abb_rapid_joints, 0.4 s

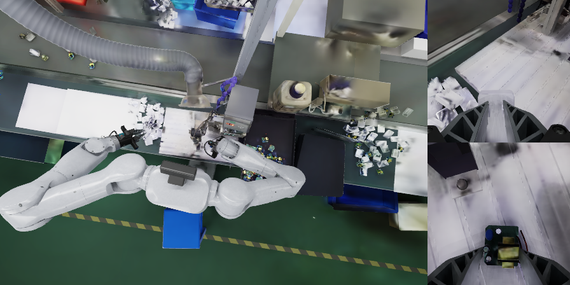R joints -44 -28 -3 -130 43 54 3, 205 -80 52, 6 31 -95, 97 -23 -1, 31. L joints 42 45 15 -131 -54 -18 -26, 178 319 195, 56 -48 -67, -65 -76 0, 14. Camera 124 -97 1142, 10 2 -100, 23 -97 0
T_ROB_R: MoveAbsJ [-43.8,-27.8,-3.5,-129.9,43.1,54.4,3.1], vmax, fine, tool0;
T_ROB_R: g_MoveTo 30.9;
T_ROB_L: MoveAbsJ [41.9,44.7,14.8,-131.1,-53.6,-17.9,-26.4], vmax, fine, tool0;
T_ROB_L: g_MoveTo 13.5;

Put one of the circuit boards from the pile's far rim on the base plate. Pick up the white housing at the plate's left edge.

T_ROB_R: MoveAbsJ [-43.6,-27.9,-3.7,-129.8,43.1,54.2,2.7], vmax, fine, tool0;
T_ROB_R: g_MoveTo 43.9;
T_ROB_L: MoveAbsJ [41.9,45.2,13.7,-131.1,-54.4,-18.0,-28.2], vmax, fine, tool0;
T_ROB_L: g_MoveTo 0.0;
